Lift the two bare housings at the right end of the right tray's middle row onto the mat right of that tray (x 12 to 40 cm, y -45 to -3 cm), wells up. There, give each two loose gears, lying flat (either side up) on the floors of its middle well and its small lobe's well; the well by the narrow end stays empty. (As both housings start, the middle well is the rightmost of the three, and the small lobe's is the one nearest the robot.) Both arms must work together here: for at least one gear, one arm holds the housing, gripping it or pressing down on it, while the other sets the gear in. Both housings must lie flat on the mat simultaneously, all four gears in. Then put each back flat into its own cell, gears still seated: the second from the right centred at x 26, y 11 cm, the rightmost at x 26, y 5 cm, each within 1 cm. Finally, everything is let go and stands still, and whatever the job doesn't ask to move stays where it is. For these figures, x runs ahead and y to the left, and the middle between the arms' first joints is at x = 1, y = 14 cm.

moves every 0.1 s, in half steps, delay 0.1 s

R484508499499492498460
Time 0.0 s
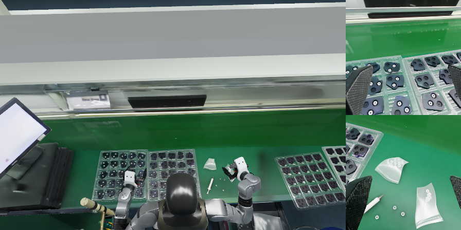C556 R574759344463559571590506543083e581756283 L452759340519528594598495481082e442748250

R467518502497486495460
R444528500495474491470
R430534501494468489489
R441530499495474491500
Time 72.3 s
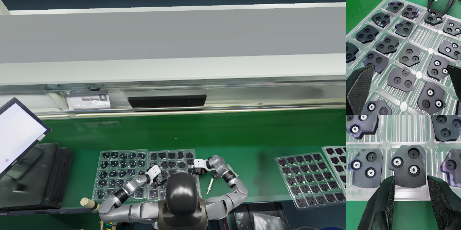C556 R529792345436576494493501600033e578749306 L487776337569557544555499416081e428736281

R501516502
R502520499
R501514497
R503508496
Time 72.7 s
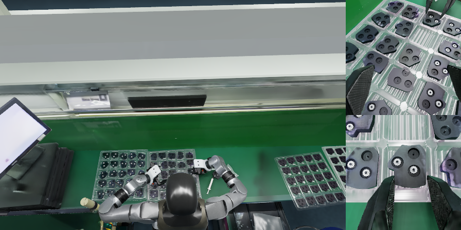C556 R529793345435576495493501600033e578749306 L487776337569557544555499416081e428736281

R503506496497498499514
R503506496497498499510
R503504496499500498506
R503504501
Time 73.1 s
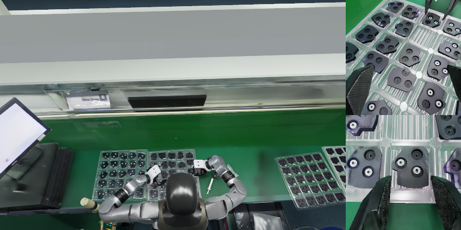C556 R529794345435576493491502600041e578750306 L487776337569557544555499416081e428736281

R501504502
R503504501
R503494501
R503480501
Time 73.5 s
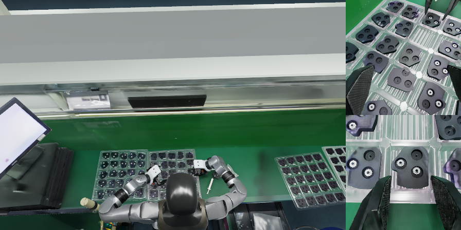C556 R529794345436576494492501600041e578749306 L487776337569557544555499416081e428736281

R507458501
R510440497
R520450492498512505500
R535470489498528505500
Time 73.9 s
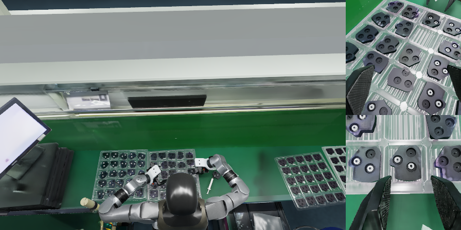C556 R532787345437578497496500600041e581746304 L487776337569557544555499416081e428736281

R550484487498538505500
R558484490500542504500
R562484490502542504500
R563484492503542505500
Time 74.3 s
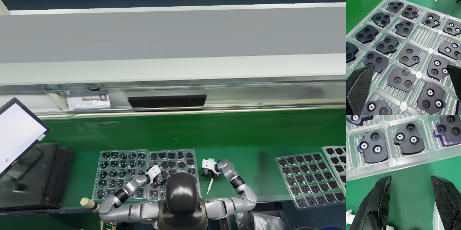C556 R544788342439578511522503598041e586742294 L487776337569557544555499416081e428736281

R563482494505542504500
R563482496505542504500
R560480498506540503500e505490445
R554482499506536503500e502498452
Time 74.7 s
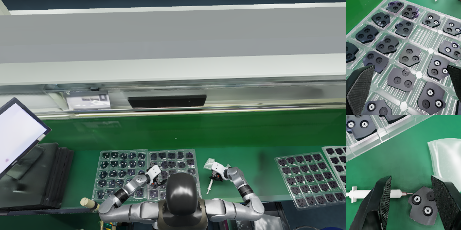C556 R556788339444578527548503588041e589739284 L487776337569557544555499416081e428736281

R544484502505528502500
R537488501503524501500
R529494499502524504500
R520496496499518503500
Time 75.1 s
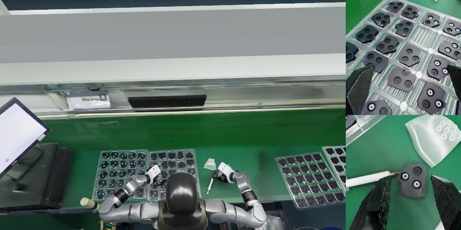C556 R563786339449577538561501579041e589738278 L487776337569557544555499416081e428736281

R512502496499510503500
R504508495
R503512494
R503514492
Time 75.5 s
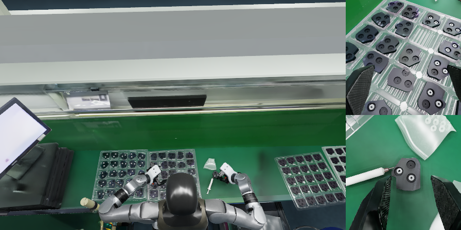C556 R565787339451576542566502575041e589739276 L487776337569557544555499416081e428736281

R503514494
R503514494
R503514492
R501510493
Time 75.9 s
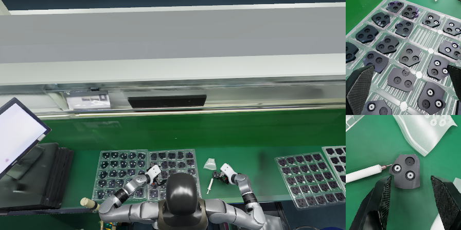C556 R566789339451576542567501574041e588740276 L487776337569557544555499416081e428736281

R499504494
R497502495
R497500495
R496502493
R498502492
R499500494
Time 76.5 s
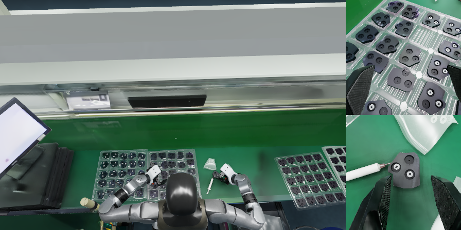C556 R566790339451577542567501574041e588741276 L487776337569557544555499416081e428736281

hold
hold
hold
hold
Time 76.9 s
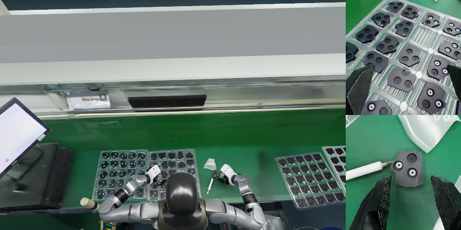C556 R566790339451577541566502575041e588741276 L487776337569557544555499416081e428736281

R500512500
R500526500
R502534499
R501534497
R501522497
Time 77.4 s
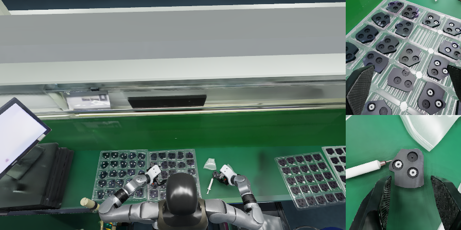C556 R566793339450576542566502575041e588742276 L487776337569557544555499416081e428736281

R501512497
R499506498
R499504498
R499504498500500500483
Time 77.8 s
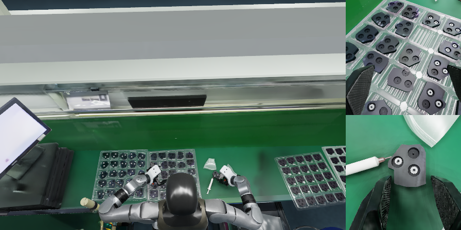C556 R566795339450576541566502575041e587743276 L487776337569557544555499416081e428736281

R499502498500500500483
R499502498500500500490
R499502498500500500491
R499502498500500500491
R499490498
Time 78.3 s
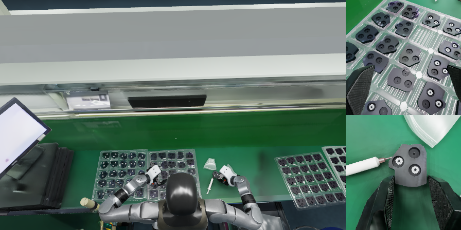C556 R566795339450576541566502575034e587743276 L487776337569557544555499416081e428736281

R499480498
R500458500
R497438506
R471446509503488501490
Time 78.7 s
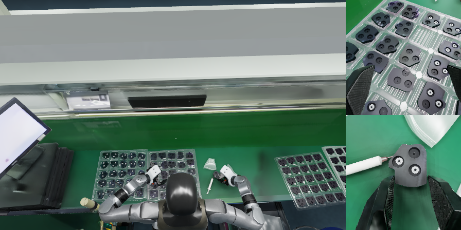C556 R567792338452577541566501575034e588741276 L487776337569557544555499416081e428736281

R446460513504476503490
R425480512501468502490
R417494505496464502490
R434502499496472500490
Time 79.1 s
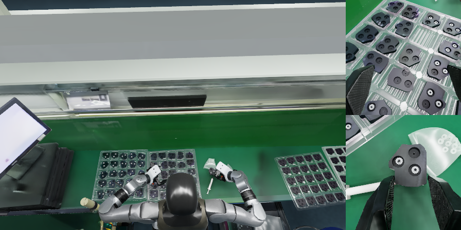C556 R557785341446576536554499584034e589739280 L487776337569557544555499416081e428736281

R436506495496472500490
R431506498496470500490
R439504500497472499490
R437510497495472498490
